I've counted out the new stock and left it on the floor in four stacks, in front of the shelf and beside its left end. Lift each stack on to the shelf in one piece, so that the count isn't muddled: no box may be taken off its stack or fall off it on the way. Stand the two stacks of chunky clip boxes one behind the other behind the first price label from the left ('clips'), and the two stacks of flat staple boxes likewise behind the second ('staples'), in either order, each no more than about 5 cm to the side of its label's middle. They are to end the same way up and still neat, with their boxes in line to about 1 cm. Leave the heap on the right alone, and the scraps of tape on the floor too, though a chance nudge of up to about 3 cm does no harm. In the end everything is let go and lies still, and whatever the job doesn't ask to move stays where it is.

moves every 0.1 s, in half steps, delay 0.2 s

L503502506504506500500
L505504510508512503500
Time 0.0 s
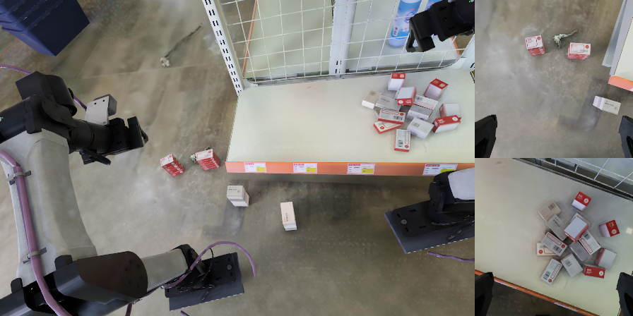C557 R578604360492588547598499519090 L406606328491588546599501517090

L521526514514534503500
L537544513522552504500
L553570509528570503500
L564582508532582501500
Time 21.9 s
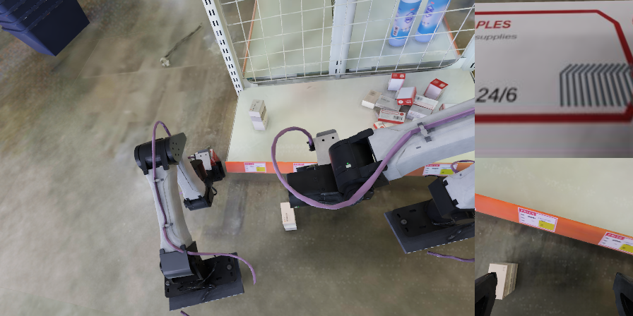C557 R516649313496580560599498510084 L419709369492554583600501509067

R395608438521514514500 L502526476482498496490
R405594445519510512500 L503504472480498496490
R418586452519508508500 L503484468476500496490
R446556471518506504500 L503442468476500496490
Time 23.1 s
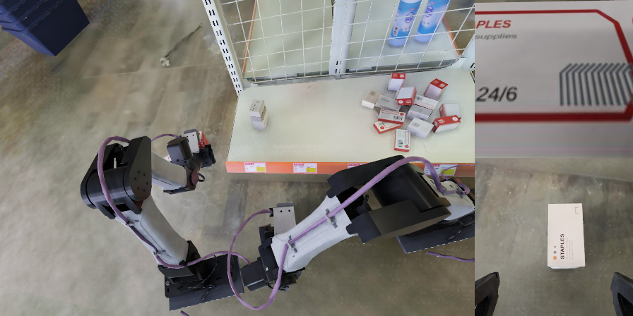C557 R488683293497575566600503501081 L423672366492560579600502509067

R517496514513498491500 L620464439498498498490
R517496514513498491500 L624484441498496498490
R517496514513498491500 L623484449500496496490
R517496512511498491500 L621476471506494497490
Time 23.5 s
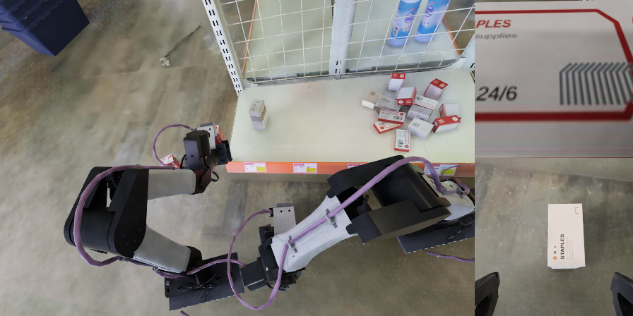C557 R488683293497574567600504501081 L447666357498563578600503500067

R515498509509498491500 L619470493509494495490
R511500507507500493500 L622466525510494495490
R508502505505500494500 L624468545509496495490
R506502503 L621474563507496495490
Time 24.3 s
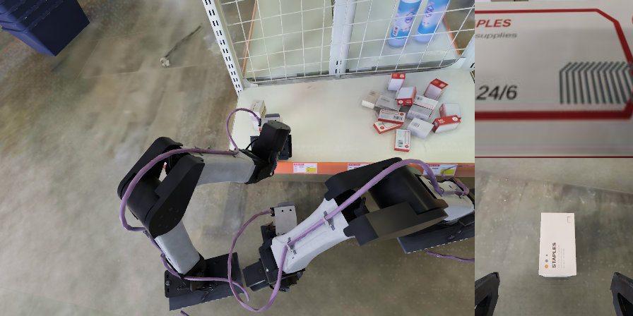C557 R490683294499571570600500501081 L493667362508564577599503487067

L603488588507500495490
L575506563506498497490
L552520549506498497490
L524522526
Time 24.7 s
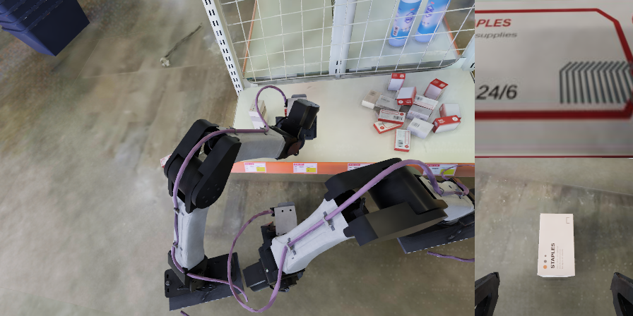C557 R490683294500571571600499501081 L510668374511562578599502484067

L510516519504496496490
L508496519509496495490
L507494517509496495490
L505500514507496495490
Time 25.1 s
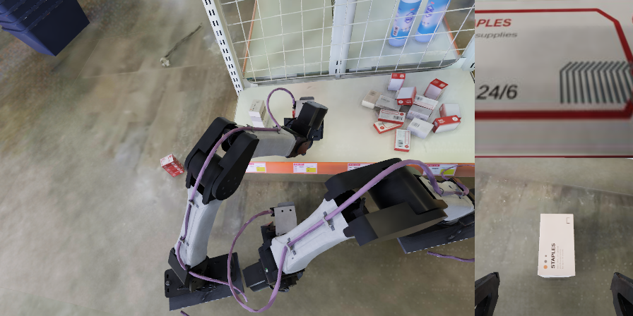C557 R490682294500571571600499501081 L514676377511563577599503484067

L501506512504496496490
L499510508
L497512506
L498512504
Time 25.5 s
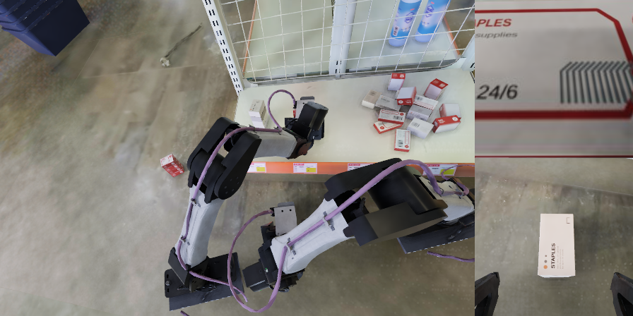C557 R490682294500571571600499501081 L515676378511560579599502485067

L496512502
L496512502
L496512500
L496512500
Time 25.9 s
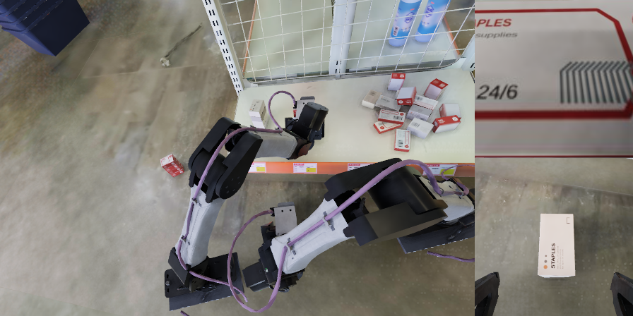C557 R490682294500571571600499501081 L515676379511559580599501485067

L496512500
L496512500
L496512500
L496512500
L496512500
L496512500
L496512498
L498512496
L498512496
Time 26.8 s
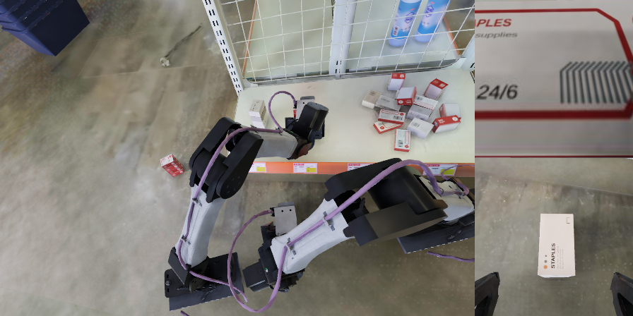C557 R490682294500571571600499501081 L515676379511559580599501486067

L498512496
L497512494496502504490
L497510494496502504490
L497510494
L497510494
L497510494496502504490
L497510494496502504490
L497510494
L497510494
L497510494
L499510494
R500504500 L498506496496502504523
R500508500498502504500 L498500496496500502523
R502530504 L496500496496500502516
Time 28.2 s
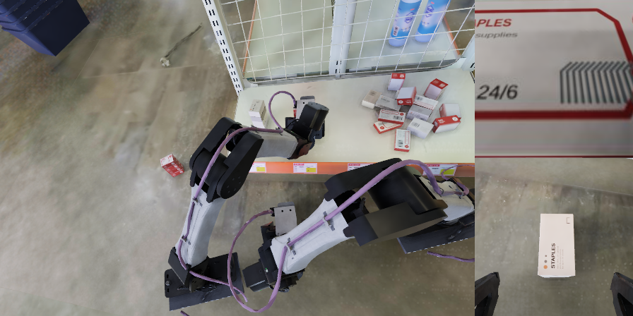C557 R490682294500571571600499501081 L516676379511559580599501486070

R503552506497502506500 L494500495
R507586515 L488480475498496504500
R508608521 L482458454498496504500
R504612524 L458424430500494502500
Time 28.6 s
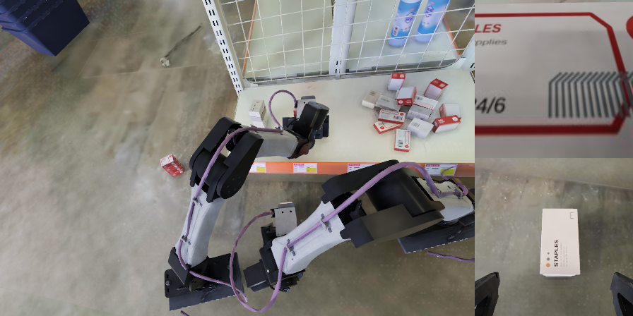C557 R490687294499571570600501501081 L516676379511560579599501485088

R503606528500502502500 L446392413504494498500
R500582526 L416386432510490495500
R498564520 L395382464521486488500
R497544514500500502500 L366402490525480488500
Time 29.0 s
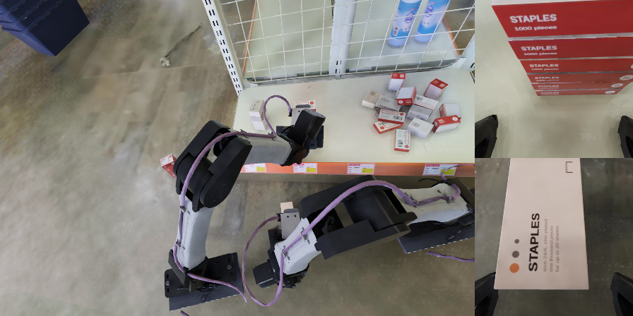C557 R492704297501571571600499500081 L508674366509566574599505484089

R497534512 L347420502527476488500
R499522512500500500460 L344428510527478488500
R499518508498500500460 L353426509529482489500
R505518507496502498465 L358420511531486487500
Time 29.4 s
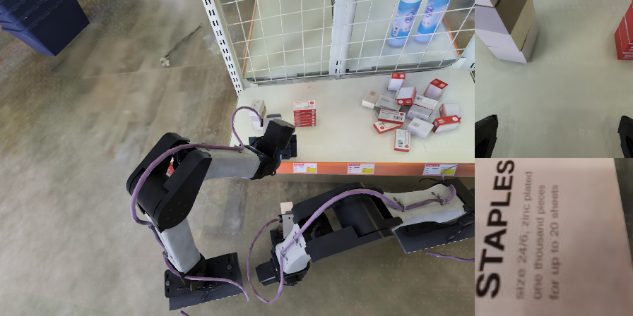C557 R492710298500570572600500500072 L484670358501567574600506494089

R506518505494502497485 L360420512533488489500
R508518505494502495491 L360424514535488491500
R508518505494502495491 L360428512533490493500
R508518505494502497492 L360430512533490495500
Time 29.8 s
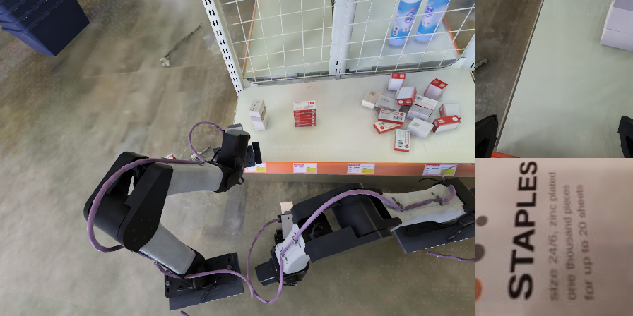C557 R491710299499569572600501501037 L456669355493567574600504505089

R508518505494502497490 L358428513534492499500
R510512505494502495490 L360426518538494501500
R512506505495502493490 L361426522542494506500
R515478507495502493490 L361446524545494510500
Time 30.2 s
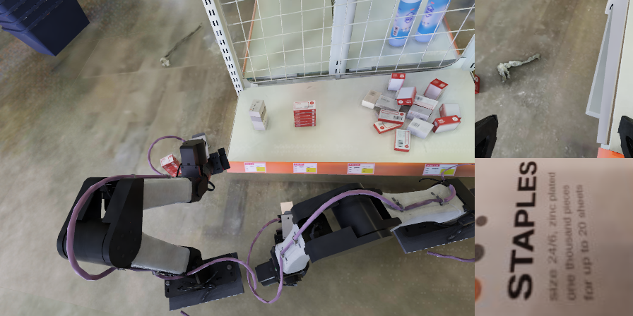C557 R491710299499569572600501501037 L426668351485565575598501519089

R519450508495502490490 L361464528547496514500
R521406508495502490490 L364512520537496515500
R515362507497502490490 L370536514531494517500
R505330509 L398526517529496517500
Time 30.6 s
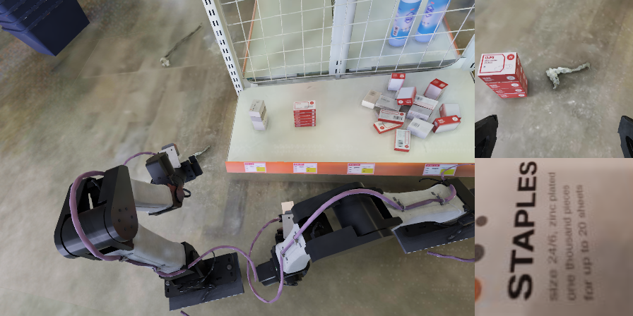C557 R493709298501570572600498501037 L404673349479561576596498528089

R503320512 L417506527528498519500
R514324525501500494490 L440460545534502521500
R519330536501500492490 L457438550534504523500
R524340566501500494490 L472430544530504523500
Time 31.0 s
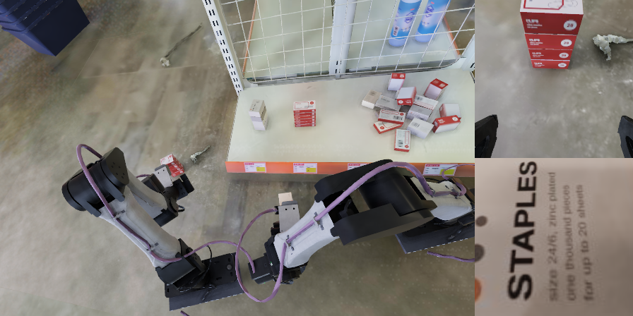C557 R492688298501571571600499500037 L390692343476566572594496535089

R528348589500502498490 L477436536526502520500
R536378618500504500490 L479442530522500518500
R546408635502506498490 L479446528520500518500
R553448643502504496490 L480448526519500516500
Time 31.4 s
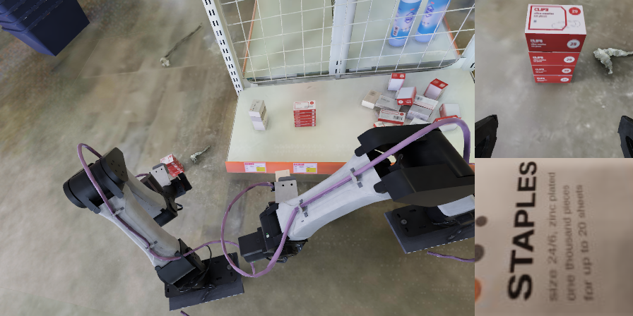C557 R493665307501572569600501497037 L388690346476561576594496533089

R547470643502504498490 L480448526519500516500
R538488638504502504490 L480448526519500516500
R526498633505502510490 L480448526519500516500
R516522608507502515490 L480448526519500516500
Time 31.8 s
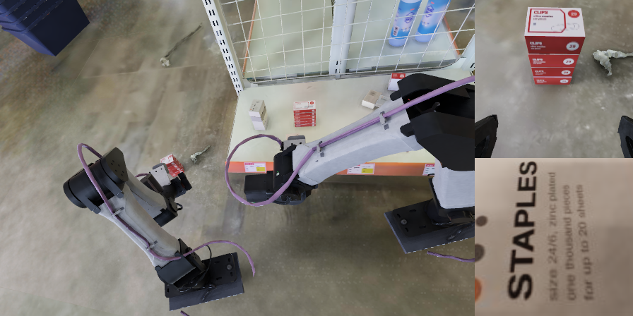C557 R503660330510573567599496489037 L388690346476561576594496533089

R508538587507500515490 L480448526518500518500
R497546554507498515490 L480450526518498518500
R491552531505496510490 L480450526518498518500
R486544519503496508490 L478448524519498516500
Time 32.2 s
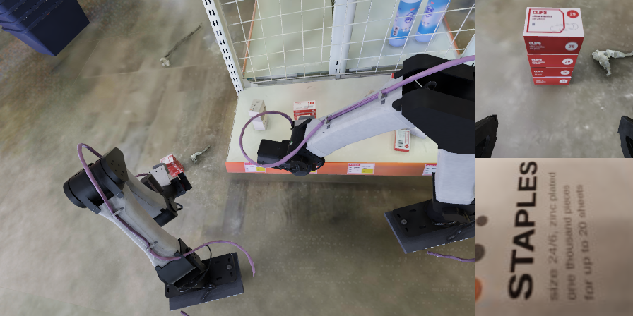C557 R511666346515573567598496483037 L388690346476560576594496533089

R487532513503498508490 L476450524519498516500
R483518513505498510490 L478450524519498516500
R487514513505498512490 L480450526519498516500
R491514511503498508490 L480450526519498516500
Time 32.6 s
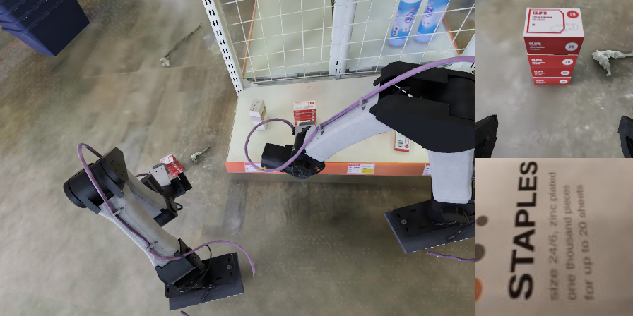C557 R511675347514573567599495485037 L388690346476560576594496533089

R495512510503500506490 L478450524519498516500
R495512508 L478450524519498516500
R497510506 L478450524519498516500
R498510504 L480450526519498516500
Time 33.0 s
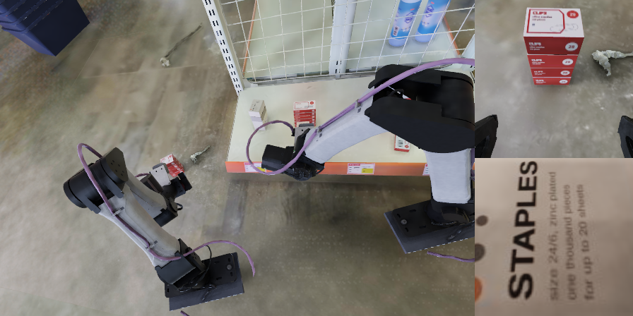C557 R510676348513572568599497485036 L388690346476560576594496533089

R498510504 L480450526519498516500
R498510504 L478450524519498516500
R498510504 L478450524519498516500
R498510504 L478450524519498516500
R498510502 L480450526519498516500
R500508502 L480450524519498516500
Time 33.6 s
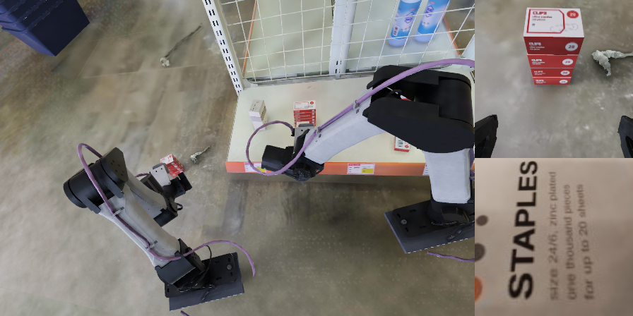C557 R510676348513571569599497485036 L388690346476560576594496533089

R500508500 L478450524519498516500
R500508500 L478450524519498516500
R500508500 L478450524519498516500
R500508500 L480450526519498516500
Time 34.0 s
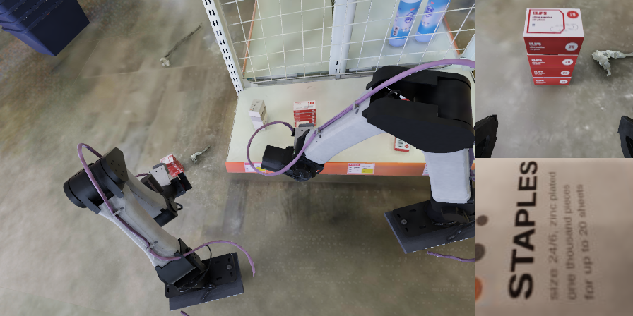C557 R510676349512571570599498484036 L388690346476560576594496533089

R500508500 L480450526519498516500
R500508500 L480452522517498516500
R502508498 L480456520515498515500
R502508498 L480456520515498515500
R502506496 L480456520515498513500
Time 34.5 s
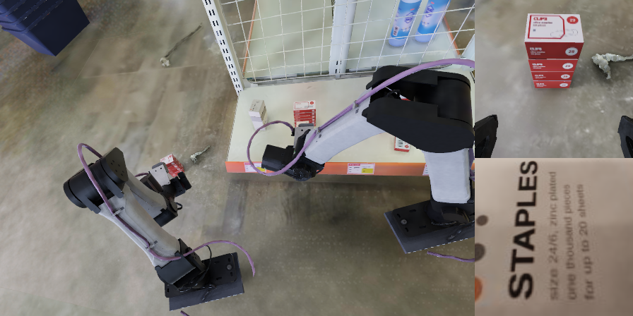C557 R509676349512570570599499484036 L388689346476559577595497532089

R502506496494498499490 L480456520515498513500
R502506496494498499490 L480456520515498513500
R503506494494498499490 L482456520515498513500
R503506494494498499490 L482456520515498513500
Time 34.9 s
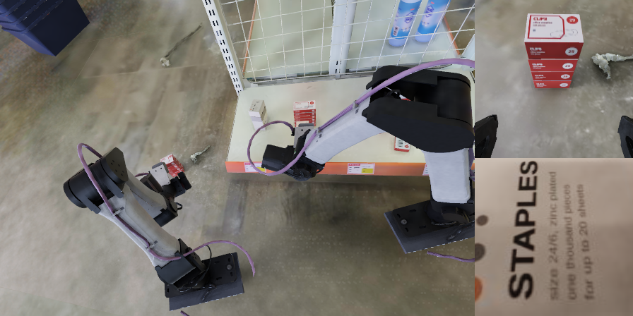C557 R509677349511570570599500484036 L388689347476559577595497532089

R503506494494498499490 L482456520515498513500
R503506494494498499490 L480456520515498513500
R503506494494498499490 L480456520515498513500
R503506494494498499490 L482458520515498513500
R503506494494498499490 L484460519513498513500
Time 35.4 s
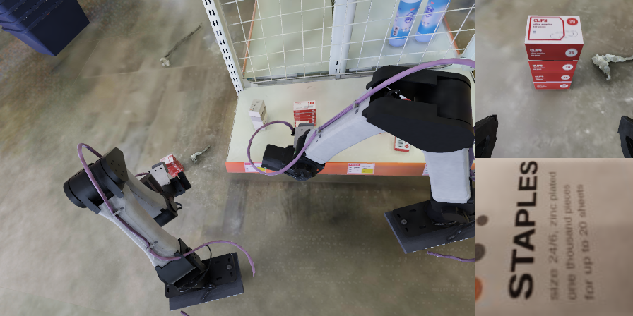C557 R509677349511570570599500485036 L388689347476559577595497532089

R503506494494500499490 L484462519513498511500
R503506494494500499490 L482464516511498511500
R503506494494500499490 L482464516511498511500
R503506494494500499490 L482464516511498511500
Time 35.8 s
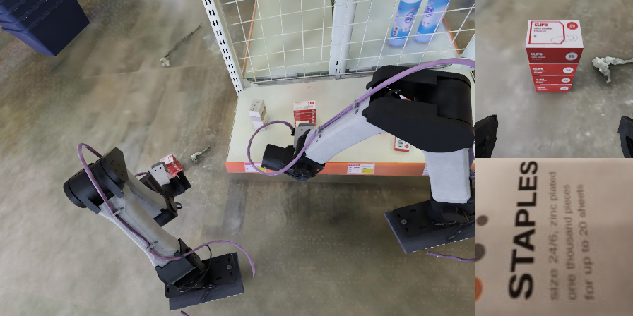C557 R509677349511570570599499485036 L388688347475558578595497532089

R503506494494500499490 L485464515511498511500
R503506494494500499490 L485464515511498511500
R503506494494500499490 L485464515511498511500
R503506494494500499490 L485464515511498511500
R503506494494500499490 L485464515511498511500
R503506494494500499490 L487468515511498509500
R503506494494500499490 L489474511509498507500
R503506494494500499490 L493486505504498504500
R503506494494500499490 L496494504
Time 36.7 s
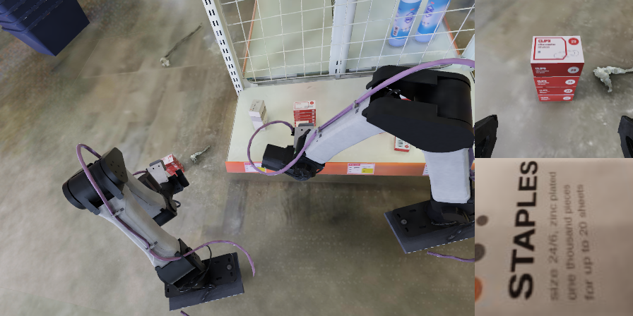C557 R509677349511570570599499485036 L386685349473554580595499532089

R503506494494500499490 L498494502
R503506494494500499490 L498498502
R503506494494500499490 L498498502
R503506494494500499490 L498496502
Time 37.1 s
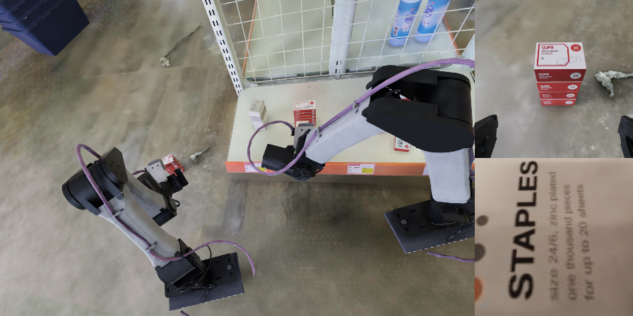C557 R509677349511570570599499485036 L386684349472553580594500533089

R503504494494500499540 L497498506502498500500
R502500496494500499540 L495500510504498502500
R505500494494500497528 L494518524
R500500500500500500505 L500500500500500500500
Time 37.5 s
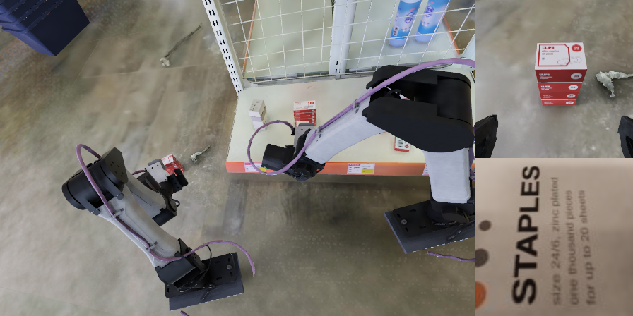C557 R509677350511570570599500484062 L385684349471553580594500533089

L500500500500500500500
L503496492
hold
L502506496
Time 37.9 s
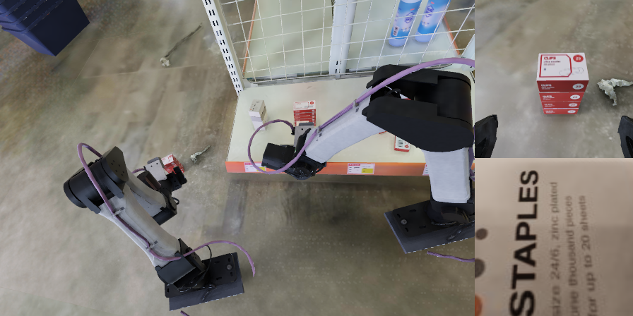C557 R509677350511570570599500484078 L384683351470550581594502534089

L502506496
L504510498
L504514500494498497500
R506498497 L503532516
R509498495499500494500 L499548530
R516472483497502490500 L496586544495500493500
R524446474497504486500 L494616544493500491500
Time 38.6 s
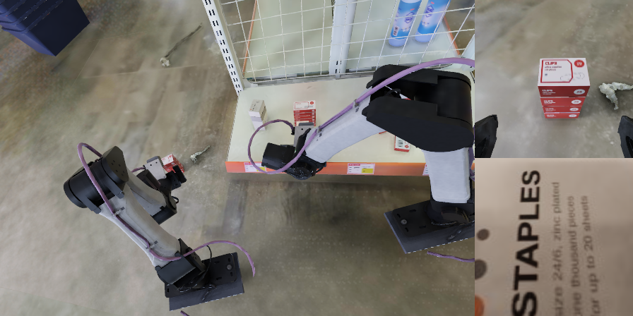C557 R509677350511570570599501484078 L383684354469549582594503534089

R518396461497502488500 L490622543495498491500
R500348452 L492616543497498494500
R488340455507492513500 L497584536
R498360456510486519500 L500562526
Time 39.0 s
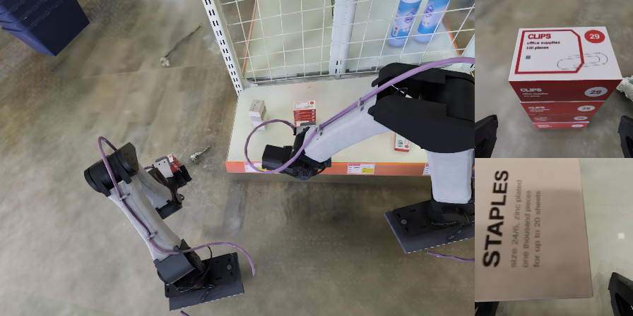C557 R512671346517572568598491484078 L382700361471553580594502533089

R535428463509486509500 L503538508498498496460
R555478471506490499500 L506528501498498496460
R542498484504494496500 L509524493497498494472
R514490495506496501500 L509526491497500494491
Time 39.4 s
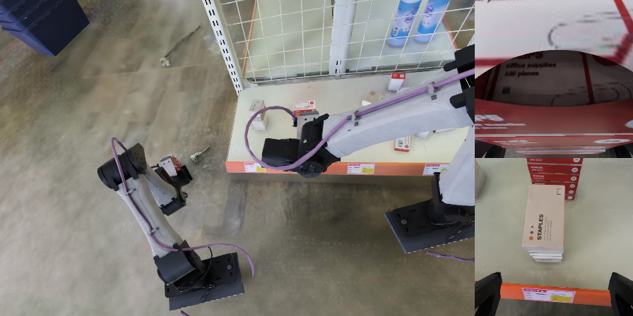C557 R512654339507571570600499491078 L380707366471552581594502533061

R492474501507498509500 L509526491497500494492
R490470503509498511500 L509526491497498494492
R490470503509498509500 L509524491496498496490
R490472503507498509500 L509526491496498496490
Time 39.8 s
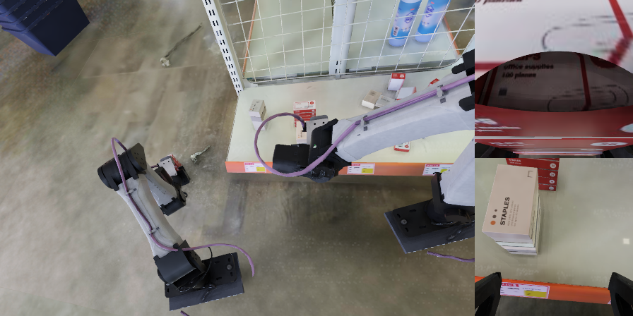C557 R518657338510572569599494492078 L380707366471551581594502533051

R492472501507498509500 L509522489495498493490
R492472503507498509500 L511520489495500493490
R492472503507498509500 L513498487493500493490
R492472503507498509500 L516474483491498491490
R492472503507498509500 L530436483489500491490
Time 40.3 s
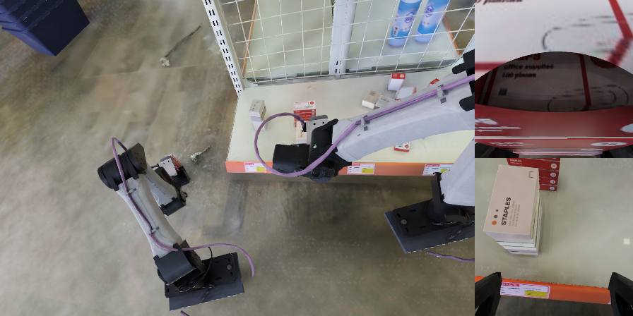C557 R517657338510571569600494492078 L380707366471551581594502533051

R492472503507500511500 L539396493495502493490
R492476501507500509500 L562370504500506498490
R494480501507500507500 L582368503500510498490
R494482501507500507500 L605384493496512496490
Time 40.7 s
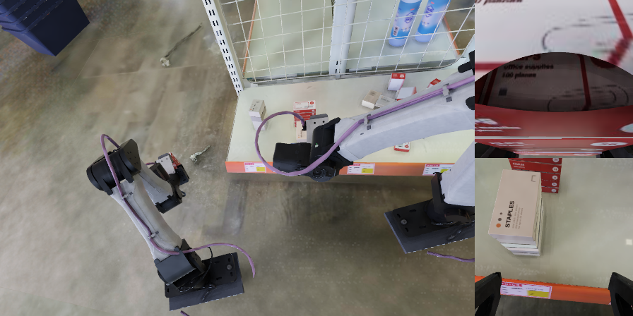C557 R517656338508571570600496492078 L384696363473557578595501533051

R494482503507500507500 L616398484491514493490
R496482504508500505500 L620410485493512493490
R496482504508500505500 L618416485494512495490
R496482504508500505500 L620444485496512496490
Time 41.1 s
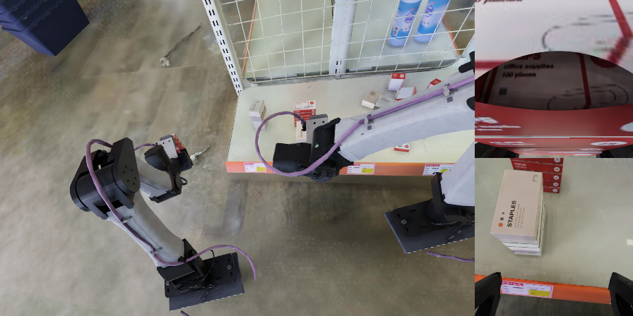C557 R517656337508571570600496493078 L402673365481554582598501522051

R496482504508500505500 L622468485496512496490
R496482504508500505500 L626494483494512497490
R496482504508500505500 L628506483492512497490
R496482504508500505500 L628504485496512498490
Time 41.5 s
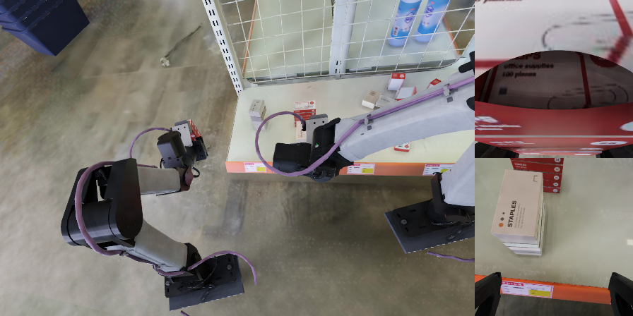C557 R517656337508571570600496493078 L424661365491552585600501510051

R498484504506500505500 L625496489500512498490
R498486502504502504500 L627488495504510496490
R500492502 L628484504506510497490
L619490513509508495490
